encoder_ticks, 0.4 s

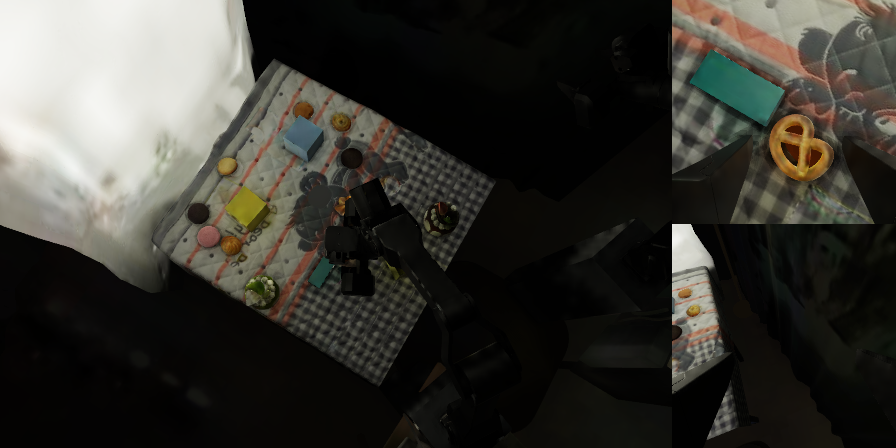R joints 1 70 75 -44 0 0, 355 -244 285, 77 1 -63, 2 -100 0, 86. L joints -14 112 72 -37 -23 -59, 400 220 18, 28 33 -90, 75 -66 0, 62. Camera 266 352 1026, 18 -15 -97, -63 -78 0
2058,2846,2901,1546,2045,2046,86,1894,3327,2871,1623,1791,1372,62

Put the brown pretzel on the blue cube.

2058,2846,2901,1546,2045,2046,86,1894,3329,2868,1628,1792,1372,20
